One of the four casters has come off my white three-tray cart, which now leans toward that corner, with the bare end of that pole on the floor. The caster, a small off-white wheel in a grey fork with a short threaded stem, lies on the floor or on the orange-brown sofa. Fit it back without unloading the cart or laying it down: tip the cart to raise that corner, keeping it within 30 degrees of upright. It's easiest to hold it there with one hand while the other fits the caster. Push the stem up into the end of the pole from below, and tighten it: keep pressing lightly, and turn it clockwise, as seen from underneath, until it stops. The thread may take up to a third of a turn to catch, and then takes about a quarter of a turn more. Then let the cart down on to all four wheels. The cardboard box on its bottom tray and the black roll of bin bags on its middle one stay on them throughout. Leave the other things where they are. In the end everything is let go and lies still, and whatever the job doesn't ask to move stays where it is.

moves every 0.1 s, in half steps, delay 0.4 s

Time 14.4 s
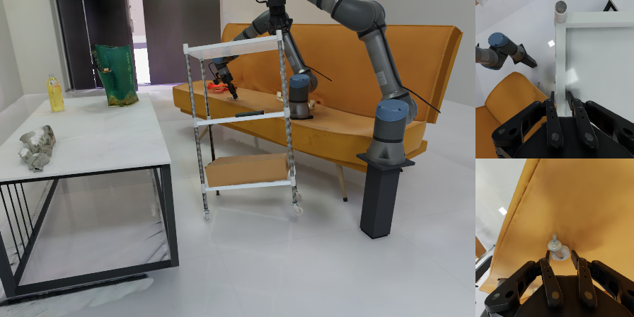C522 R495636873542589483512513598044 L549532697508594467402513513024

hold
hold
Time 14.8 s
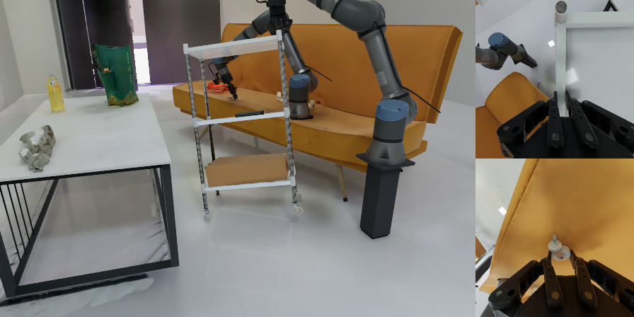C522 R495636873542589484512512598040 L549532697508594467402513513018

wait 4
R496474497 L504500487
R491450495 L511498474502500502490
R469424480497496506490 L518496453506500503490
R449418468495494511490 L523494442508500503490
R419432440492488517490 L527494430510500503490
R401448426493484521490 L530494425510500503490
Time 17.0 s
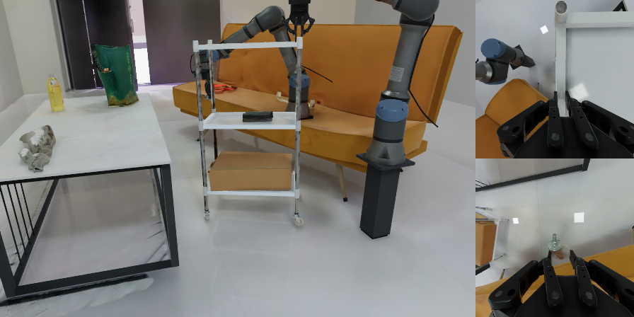C522 R449630825504597475469525592040 L565531657500599486401502515018

R473570374486474532490 L547504486501500506490
R479572374486476532490 L553502489501500506490
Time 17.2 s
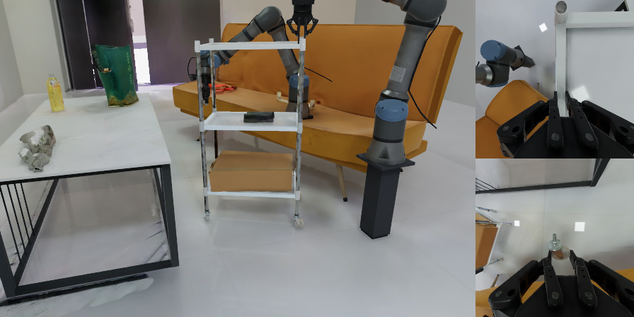C522 R445634816498596472462525589040 L567531653499599488401501515018

R487574375488476532490 L563504489501500508490
R493574374488476532490 L565504491501500508490
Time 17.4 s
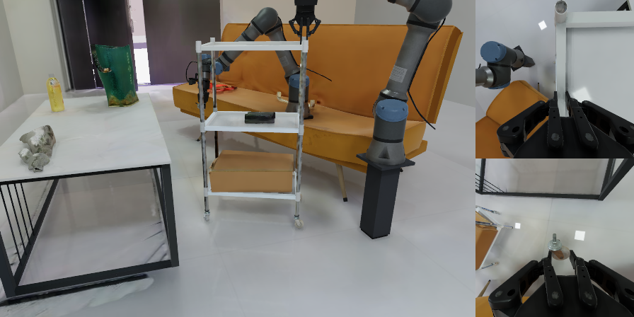C522 R441640805490594468453524585040 L569532649498600490401500515018

R503576374488476532490 L575504490501500508490
R509576374488476532490 L579504487501500510490
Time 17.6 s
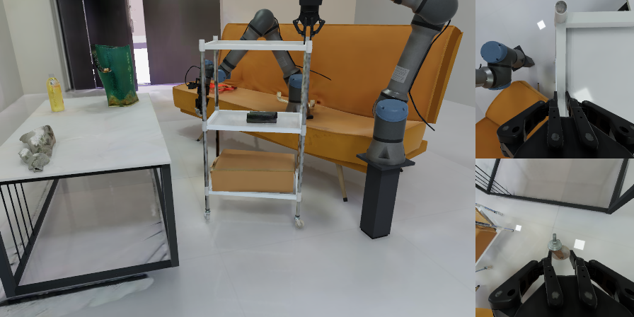C522 R438646794483592463444522580040 L573532648496599491401498515018

R519576374488476532490 L587506486501500510490
R524576376488476530490 L587506486502500512490
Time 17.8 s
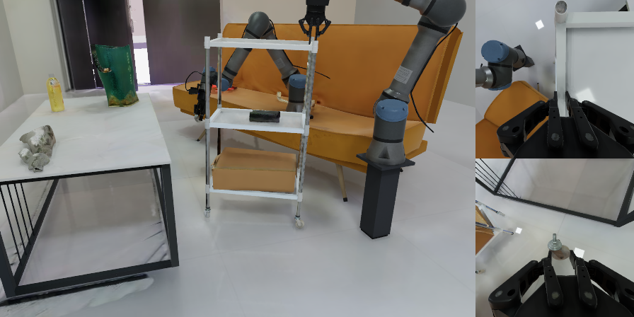C522 R437652782477588458436518574040 L578532647493599491401495515018

R532576379488476530490 L587508488502500512490
R538574378490478530490 L587510486502500512490
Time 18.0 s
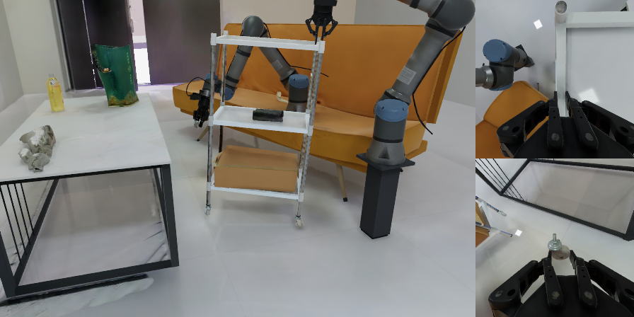C522 R437661768470582452427513567040 L587532646490599492401491515018

R547572381490478528490 L587512486502500512490
R551572382490478528490 L589514486502500512490
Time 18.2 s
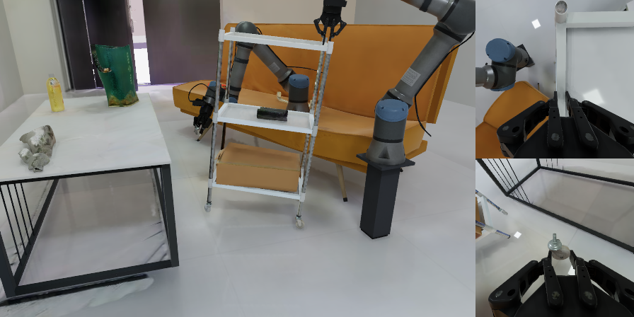C522 R439666760467578448423509563040 L592533645487599492402488515018

R555570386490478528490 L585514487501500510490
R559568385490480528490 L579514487501500510490
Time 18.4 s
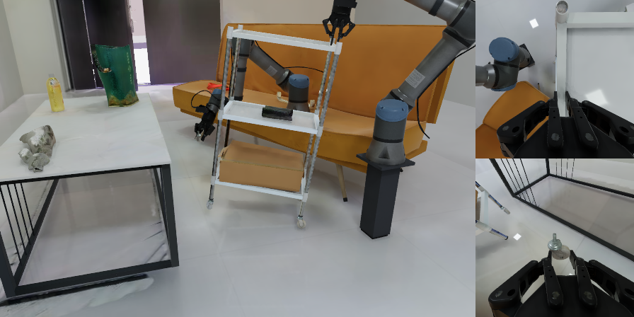C522 R441672749463573442417503556040 L600533644483598493402484515018

R565566386491482525490 L567514489501500508490
R568566388491482525490 L559514490501500508490
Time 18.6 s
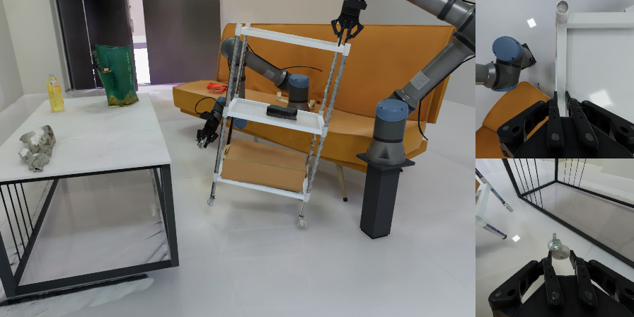C522 R446679738461568437414497551040 L608534643480598493403481515018

R569558396491482523490 L546510494501500506490
R566552402493484521490 L540510495501500506490
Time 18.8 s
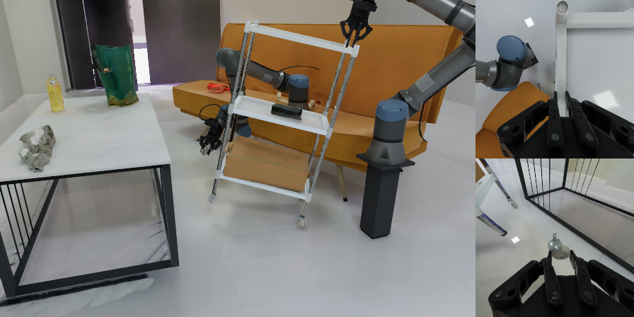C522 R451685727460562432411491545040 L616536642476597494404477514018

R560542417494488515490 L522506497
R553536426496490513490 L510502497
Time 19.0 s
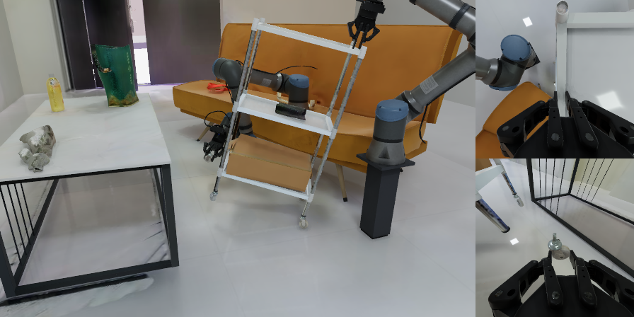C522 R457691717459557428410485540040 L622537641474596494404475514018

R536524441495492511490
R527516444497494508490
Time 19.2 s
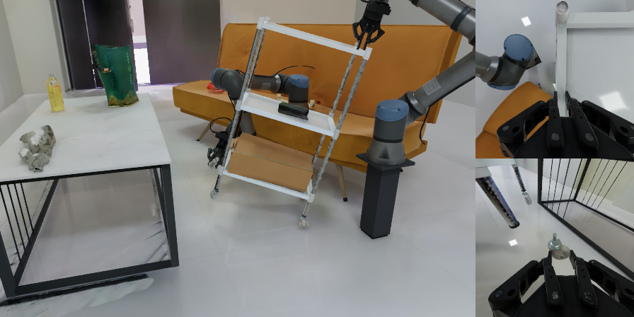C522 R463696708459551425409479535040 L626538640472596494405473514018

R512508468
R506504485
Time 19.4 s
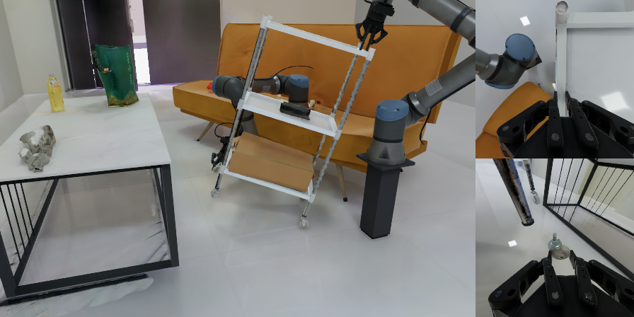C522 R468700700460548422409475532040 L628538640471595495405472514018

hold
hold
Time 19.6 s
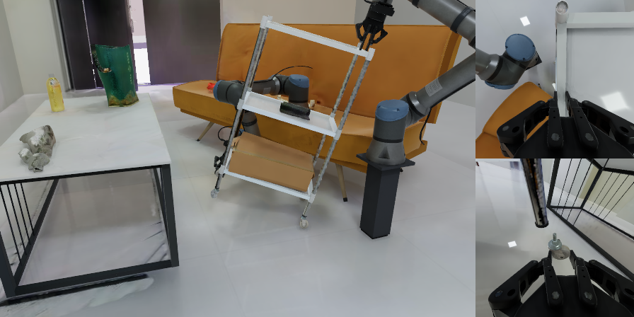C522 R472702695460546421409472530040 L628538640471595495405472514018

hold
R502500502500504500490
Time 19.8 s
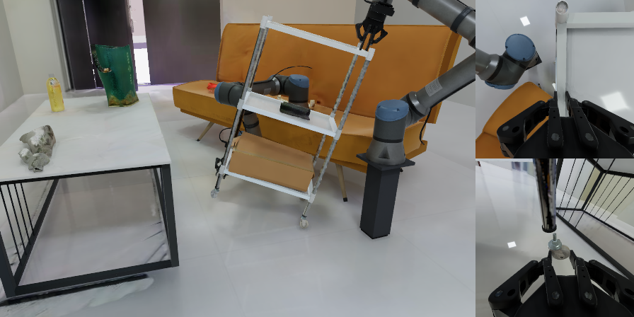C522 R473702692460545420409472530040 L628538640471595495405472514018

R506498503500510500490
R510496503498514500490
R512496502498516500490
R512494502500512500490
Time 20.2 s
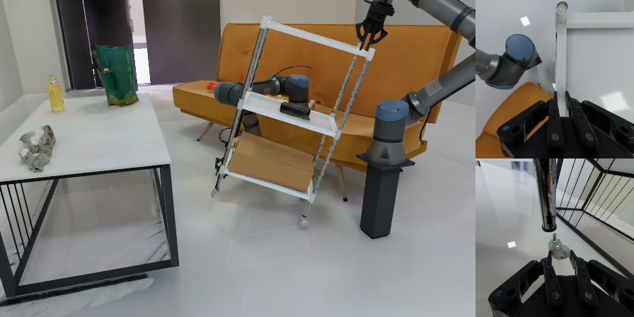C522 R473702692460545420409472530040 L628538640471595494405472514018

R510492503500510500490
R508490501
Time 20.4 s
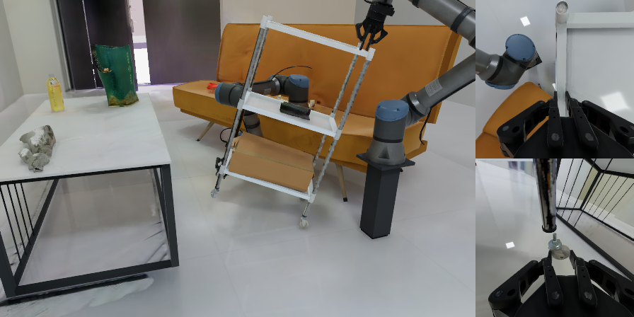C522 R473702692457545421410472533040 L628538640471595494405472514018

R504486499
R506488499
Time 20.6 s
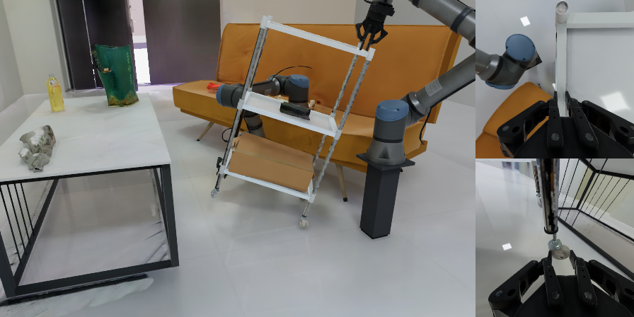C522 R474701692453544423412472538040 L628538640471595494405472514018

R504484497
R504484497
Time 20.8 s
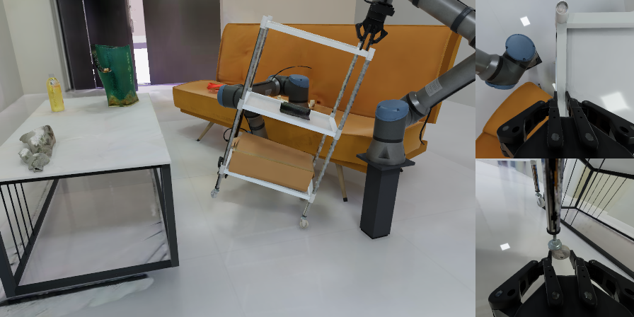C522 R475701693451544425413472540040 L628538640471595494405472514018

R504484499
R502484500
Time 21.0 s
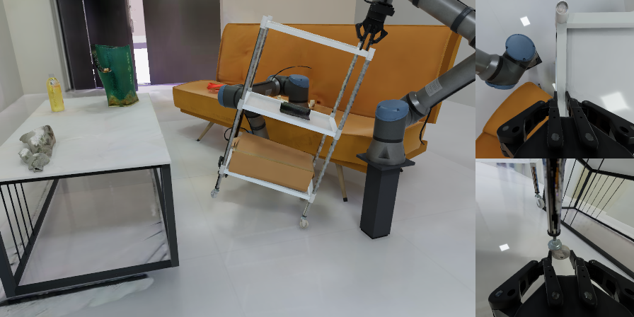C522 R476700693451544425413472540040 L628538640471595494405472514018

R502484500
R502490498
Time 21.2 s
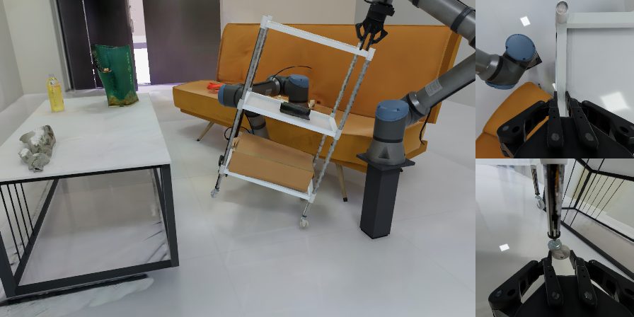C522 R476699693451544425413472540040 L628538640471595494405472514018

R500492498
R498496498
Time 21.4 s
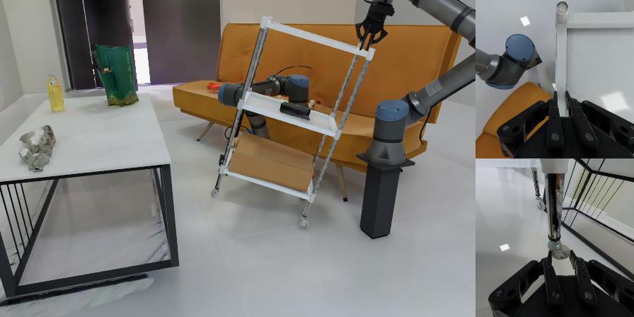C522 R476698693451544425413472540040 L628538640471595494405472514018

R500496498
R500496498
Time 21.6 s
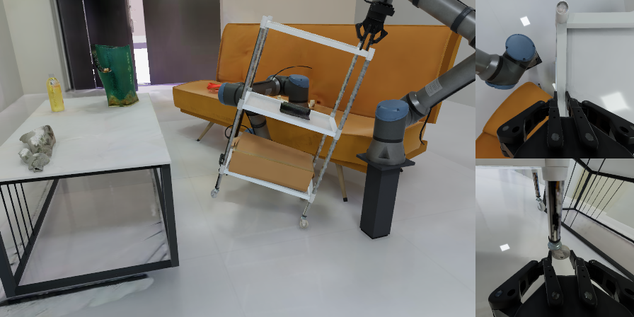C522 R477697693451544425413472540040 L628538640471595494405472514018

R498496498
R498496498
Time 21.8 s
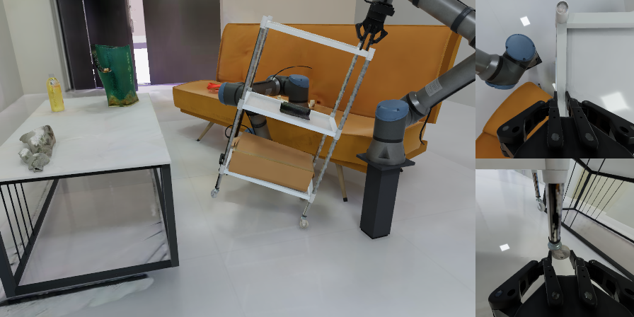C522 R477696693451544425413472540040 L628538640471595495405472514018

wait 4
R500498498502490500490
R500498498506482499490
R499498496508470499490
R499500496510468499490
R499500496512460498490
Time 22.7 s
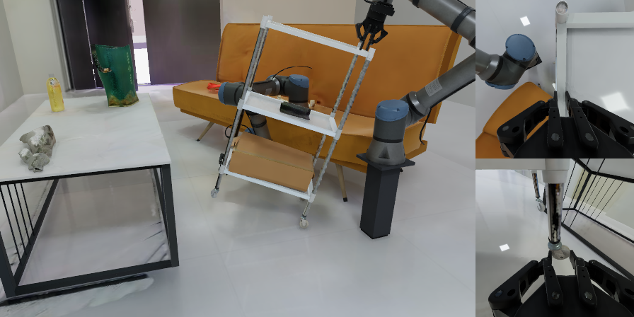C522 R477696693451544425413472540040 L628538640471595495405472514018

R499500496514458498490
R499500494514454498490
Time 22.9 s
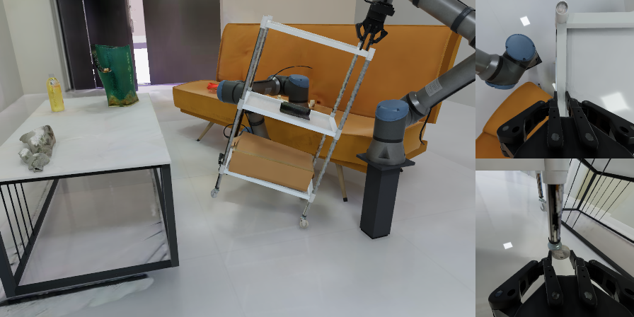C522 R477696692456546423410471533040 L628538640471595495405472514018

R499500494514454498490
R499500494514452498490
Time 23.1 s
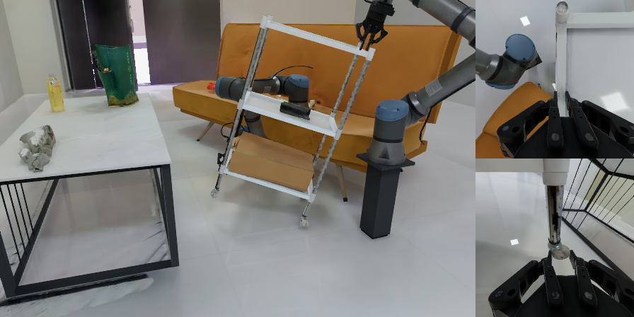C522 R477696692465549420407471523040 L628538640471595495405472514018

R499500496514454498490
R501500496512454498490
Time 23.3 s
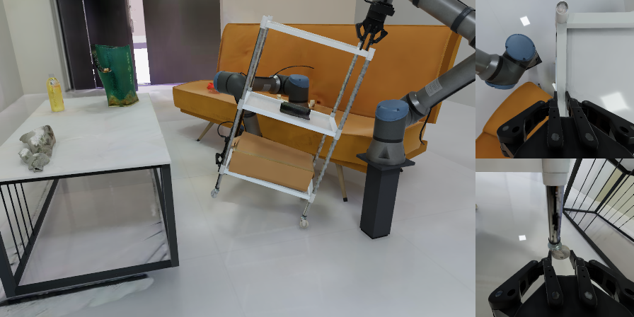C522 R477696692477552418405471508040 L628538640471595495405472514018

R501500496512454498490
R501500496514454498490
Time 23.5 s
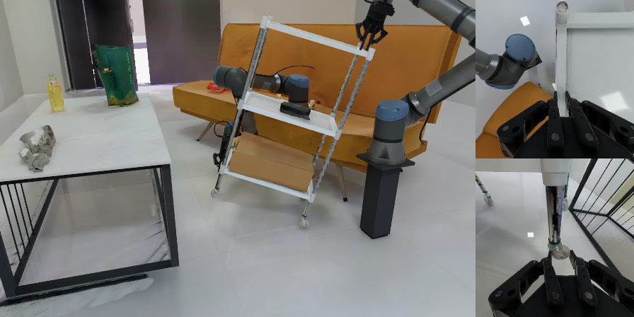C522 R477696691489556418404471493040 L628538640471595495405472514018

R501500496514454498490
R501500496514454498490
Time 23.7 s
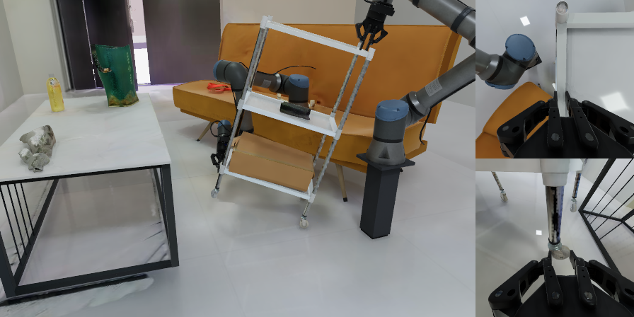C522 R477696691502560420406473478040 L628538640471595495405472514018

R501500496512454498490
R502500498514456498490
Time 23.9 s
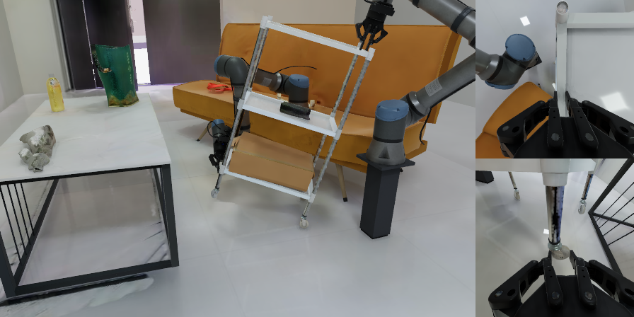C522 R477696690514563423411474463040 L628538640471595495405472514018

R502502498512456498490
R502502498512462498490
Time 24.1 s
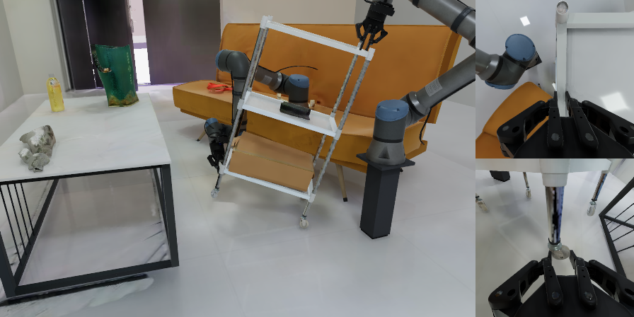C522 R477696690528567431419478446040 L628538640471595495405472514018

R502502498510466499490
R502502500510474499490
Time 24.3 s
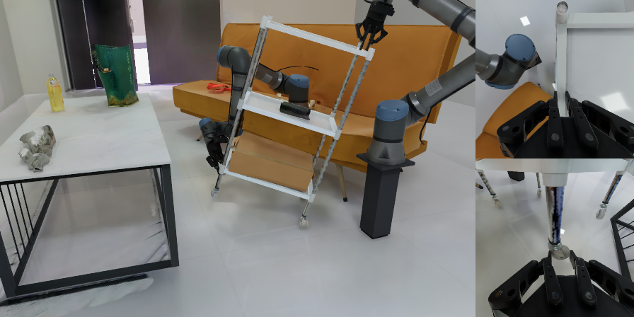C522 R478696689535569436425480437040 L628538640471595495405472514018

R502502500506476499490
R502502500504486499490
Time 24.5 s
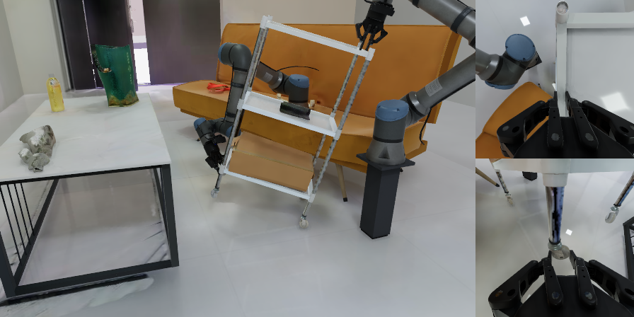C522 R478696689543571444434483427040 L628538640471595495405472514018

R502502500502494500490
hold
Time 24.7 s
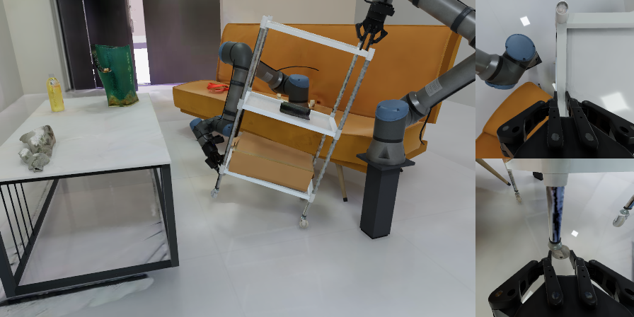C522 R478696689549572451442485420040 L628538640471595495405472514018

hold
hold
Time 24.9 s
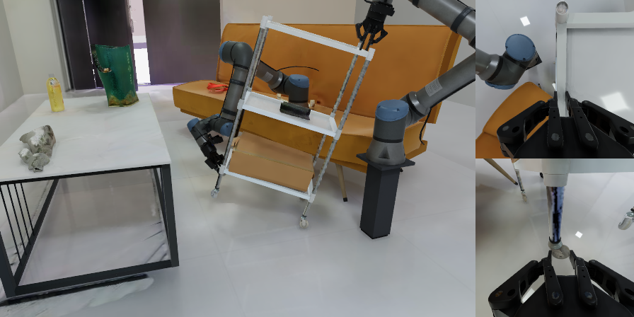C522 R478696689552573456447487416040 L628538640471595495405472514018

hold
R502500502500500500526
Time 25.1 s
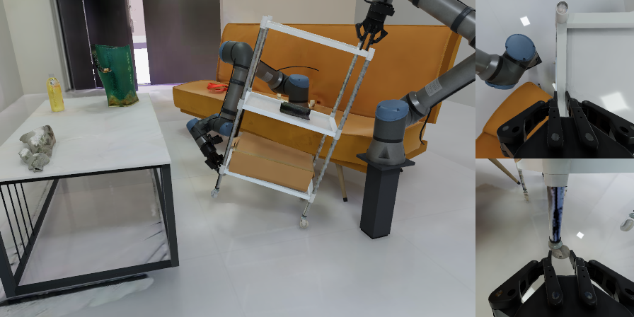C522 R478696689552573457448487416039 L628538640471595495405472514018

R502500502500500500526
R502500500500500500526
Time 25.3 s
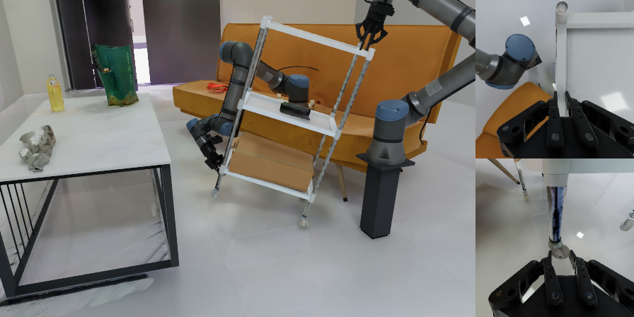C522 R478696689552573457448487416039 L628538640471595495405472514018

R500500500500500500520
R500502500500500500507
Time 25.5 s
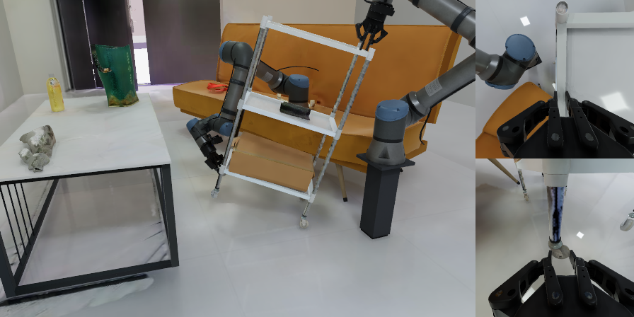C522 R478696689553573457448487416039 L628538640471595495405472514018

hold
hold
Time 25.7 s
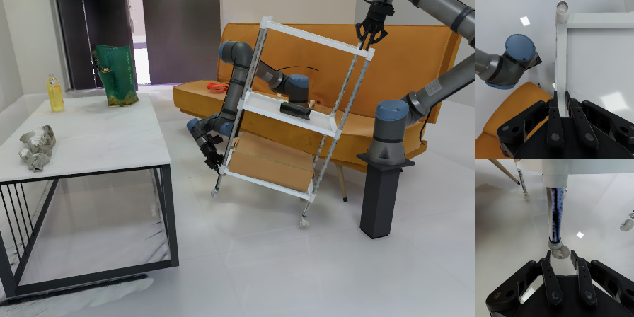C522 R478696689552573457448487416051 L628538640471595495405472514018

hold
hold
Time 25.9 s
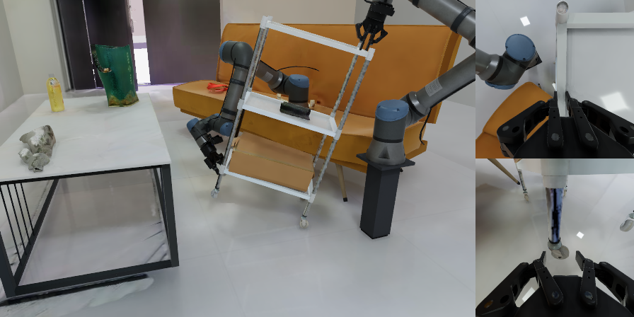C522 R478696689553573457448487416065 L628538640471595495405472514018

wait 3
R491486507
R482474515
R469456528
R462448535
R463442557498506500500 L486496502500500498490
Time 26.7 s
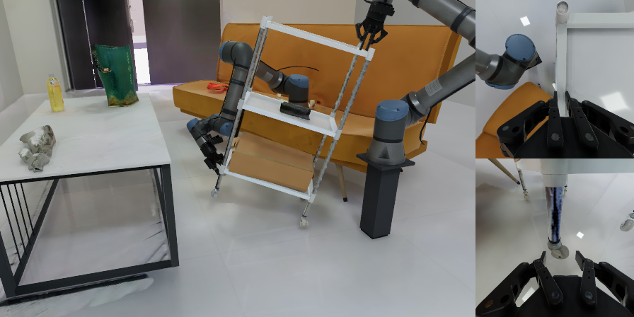C522 R478696689553573457448487416065 L628538640471595495405472514018

R465444573496510501500 L470492504499500496490
R476454592496516501500 L451488509499500492490
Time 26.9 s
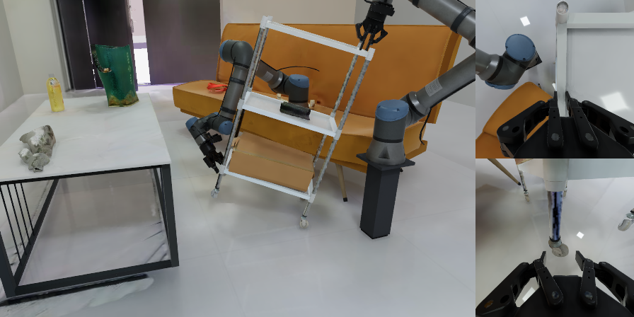C522 R476694691553573457448487416065 L628538640471595495405472514018

R485464597494518501500 L441486510499500490490
R492474594494520501500 L425484512498500488490
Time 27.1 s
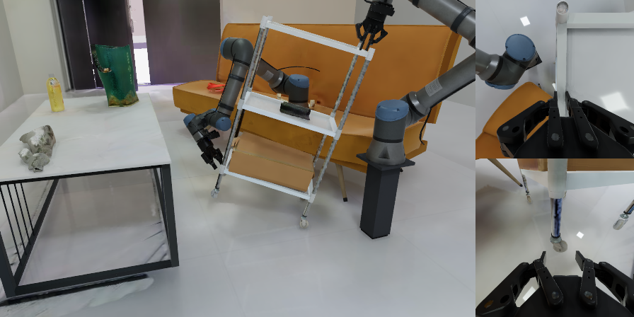C522 R473689694553573456448487416065 L628538640471595495405472514018

R493476584494518501500 L417484513498500488490
R493480570496514501500 L409484514498500488490
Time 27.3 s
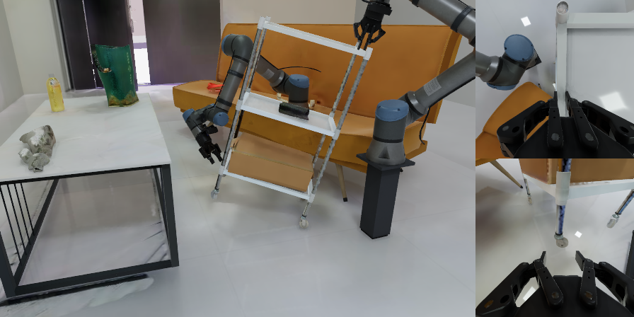C522 R469684703550572453444486419065 L624537640473596494405474514018

R492480562496512501500 L409486512498500486490
R497488535498508500500 L407488513498500486490
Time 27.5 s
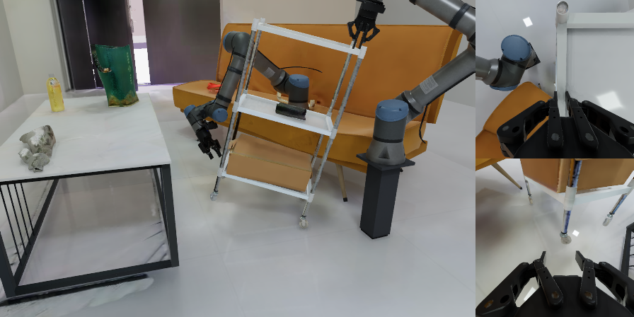C522 R469682710548572449440485422065 L619536641475597494404476514018

R498494514 L407490513498498486490
L409492512496498486490
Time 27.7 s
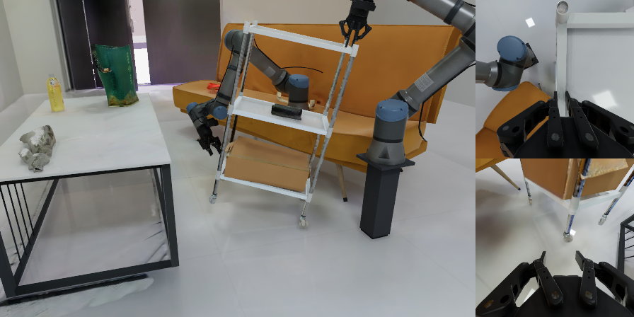C522 R468680718545571446436483425065 L611535642479598493403480515018

L411494512496500486490
L419496511496500488490
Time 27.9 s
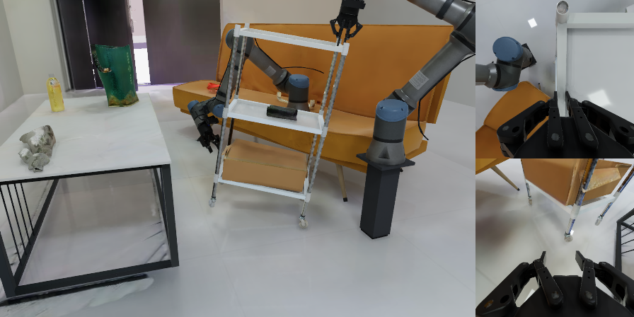C522 R467679723543570443433482428065 L603533644483598493402484515018

L425498510499500490490
L439500508499500490490
